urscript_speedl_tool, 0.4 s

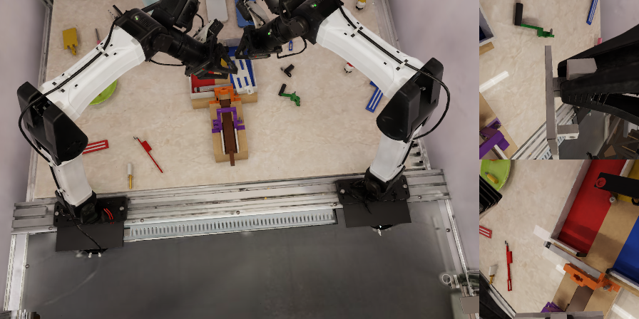R -1 691 474, -66 75 8, 70 57 44, 9. L -30 689 422, 75 65 -8, 65 -76 -8, 34. Camera 912, 0 96 28, 100 0 0

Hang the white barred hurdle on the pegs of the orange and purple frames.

speedl(in_tool([0.000, 0.000, 0.000, 0.00, 0.00, 0.00]), a=5) # right
rq_move(255) # right
speedl(in_tool([-0.003, -0.003, 0.021, 0.02, -0.02, -0.03]), a=5) # left
rq_move(160) # left
